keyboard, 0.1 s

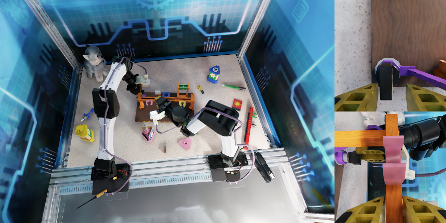R -74 835 511, -67 1 74, 0 -100 2, 14. L -187 907 622, 32 94 -5, -1 -5 -100, 25. Camera 982, -2 89 47, 100 2 0

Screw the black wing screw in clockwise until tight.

R> x14 L> r2 w2 k1 q6
